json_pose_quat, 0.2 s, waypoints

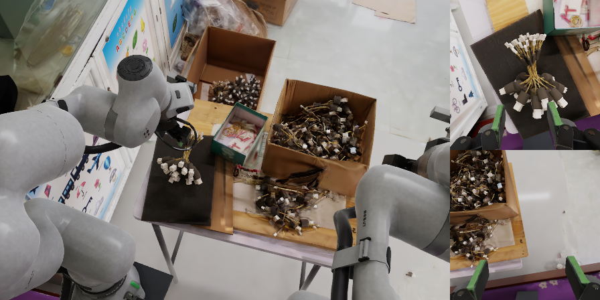R 347 -331 379, 47 2 -88, -1 -100 -3, 91. L 369 243 201, 21 -2 -98, -13 -99 -1, 54. Camera -183 -111 1136, 51 19 -84, 34 -94 0
{"right": {"position": [0.347, -0.331, 0.379], "rotation": [0.015, -0.970, 0.009, -0.244], "gripper": 0.091}, "left": {"position": [0.369, 0.243, 0.201], "rotation": [0.001, 0.992, -0.067, 0.105], "gripper": 0.054}}

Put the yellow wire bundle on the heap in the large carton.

{"left": {"position": [0.381, 0.229, 0.176], "rotation": [0.007, 0.993, -0.067, 0.093]}}
